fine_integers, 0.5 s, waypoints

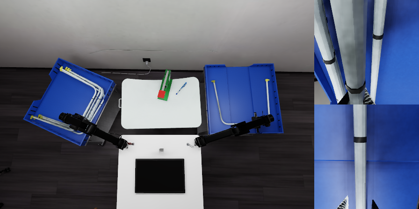R 150 -817 16, 0 -11 -99, -100 0 0, 25. L 248 680 67, 27 -14 -95, 45 89 -1, 13. Camera 6 3 1712, 20 1 -98, -3 -100 -2
15032,-81738,1557,21686,-21671,1161,2497,24753,68030,6704,6611,27651,-1130,1277

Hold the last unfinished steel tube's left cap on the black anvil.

15173,-82510,-2021,21533,-21699,1298,2521,24641,68032,3237,6459,27809,-1104,2466
